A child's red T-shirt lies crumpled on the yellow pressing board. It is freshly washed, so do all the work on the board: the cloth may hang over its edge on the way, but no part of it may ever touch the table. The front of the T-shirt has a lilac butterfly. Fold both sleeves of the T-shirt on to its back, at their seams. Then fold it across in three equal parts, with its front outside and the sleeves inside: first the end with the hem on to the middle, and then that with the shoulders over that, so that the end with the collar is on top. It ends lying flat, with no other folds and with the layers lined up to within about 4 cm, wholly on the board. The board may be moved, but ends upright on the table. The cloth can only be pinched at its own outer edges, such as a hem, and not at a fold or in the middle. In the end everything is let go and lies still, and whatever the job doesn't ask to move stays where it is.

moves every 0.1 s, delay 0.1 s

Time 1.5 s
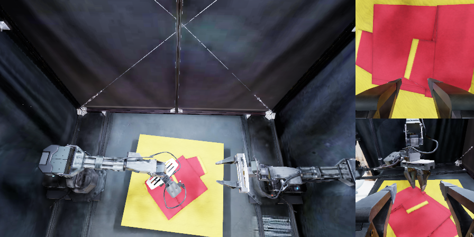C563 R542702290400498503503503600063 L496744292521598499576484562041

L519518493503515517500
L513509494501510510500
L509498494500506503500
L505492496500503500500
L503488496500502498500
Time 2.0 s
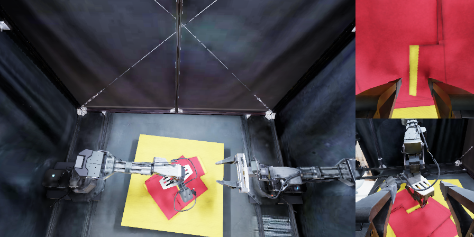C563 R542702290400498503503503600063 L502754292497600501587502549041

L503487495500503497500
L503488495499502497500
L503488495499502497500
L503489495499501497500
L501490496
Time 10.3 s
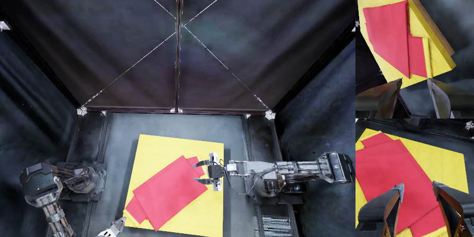C563 R517720292415553502489479597041 L446743248545570556557429542039

R444531505508488465500 L513469549474479507500
R444530506507486465500 L513476557470475506500
R445532507505485466500 L507481558467475502500
R446533508504484467500 L502483557467476498500
R452532508502485471500 L496482550468478492500
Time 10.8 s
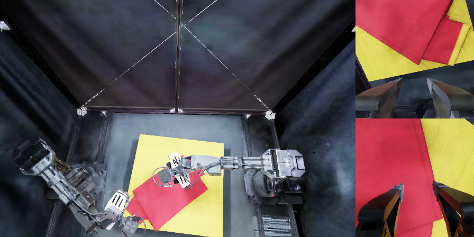C563 R492740295460591497457485589041 L449732271522592534542460582039

R458528507500486475500 L492480546469478487500
R471515506500491484500 L490478540473480484500
R482504503500494492500 L490478535477481482500
R490490501500497499500 L493482524484486485500
R494483501 L496485515489490488500
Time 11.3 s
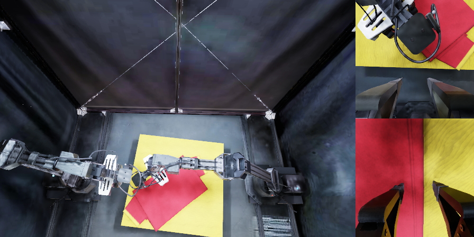C563 R479758297494600493441502581041 L444723290534594505506493600039

R497479500500499504500 L499492505494496493500
R498478500500500504500 L502497501497500497500
R498478500499500504500 L504499499
R498479500499500504500 L504499499
R497479500500500504500 L504500499
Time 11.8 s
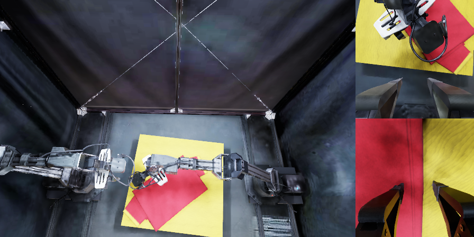C563 R478758297494600493441502581041 L442721293541591501500499600039

R498481500500500504500 L504500500
R499486500 L504499500
R500492500 L503499500
L502499500
R500502499
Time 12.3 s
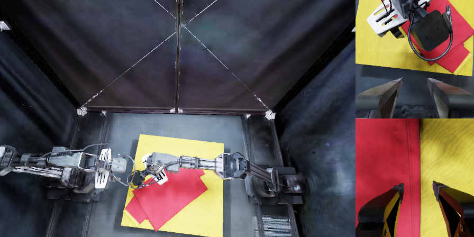C563 R477753297490599493441500581041 L443721293541591500501500600039

R501502499 L501498500
R501502501
R501502500
R501502501 L501498500
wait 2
R501504500
R501507500500499499500
R500505499
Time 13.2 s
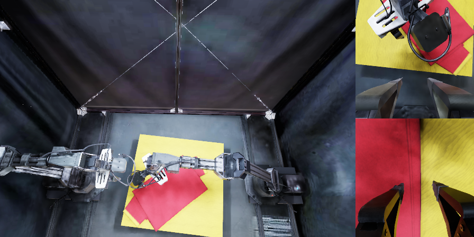C563 R478753297491599493441500581041 L443721293542591500501500600039

R500506500
R500509500
R500509500
R500509500
R500511500
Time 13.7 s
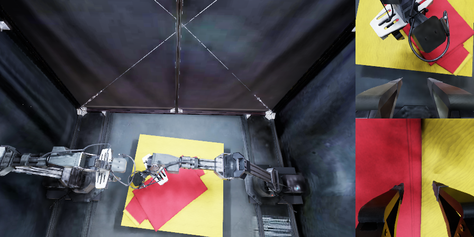C563 R478755297491599493440500580041 L443721293542591500501500600039

R500510500
R500510500
R500511500
R501511500
R500511500
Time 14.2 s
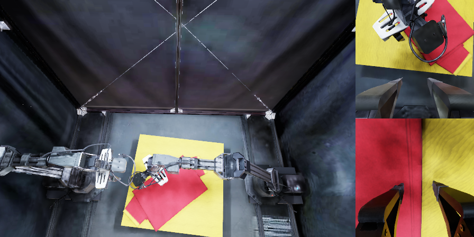C563 R478758297491599493440500580041 L443721293542591500501500600039

R500500500500500500500
R500500500
hold
hold
R500498500
R499494499
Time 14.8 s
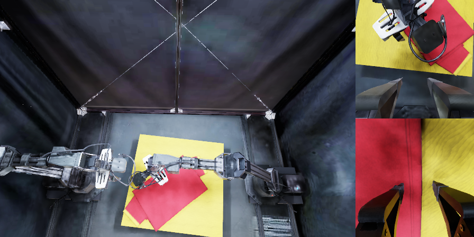C563 R478758297490599493440500580041 L443721293542591500501500600039

R499493500
R498495499
R497496500
R497496500
R497497500
R497496499
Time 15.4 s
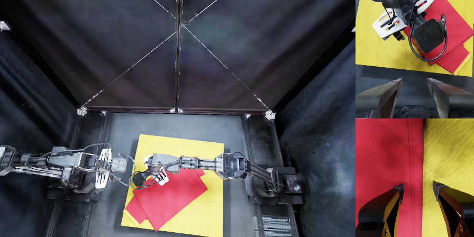C563 R478758297492599492440501580041 L443721293542591500501500600039

R498497500
R498498500
hold
hold
hold
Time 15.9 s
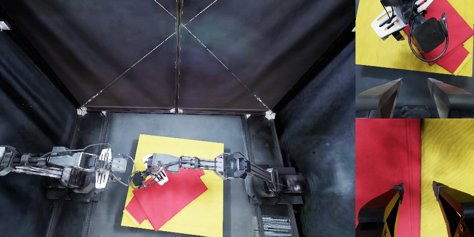C563 R478757297490599493440500580041 L443721293542591500501500600039

R500501500500500500460
R500502501500500500460
R500501499500500500474
R500501501500500500491
R500500501500500500491
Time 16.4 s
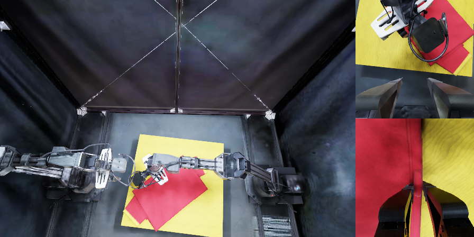C563 R478756297490599493440500580011 L443721293542591500501500600039

R500500499500500500491
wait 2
R504497510500503500491
R508495519500506500491
R515493535500512500491
R520493548500516500490
R522495556500518499490
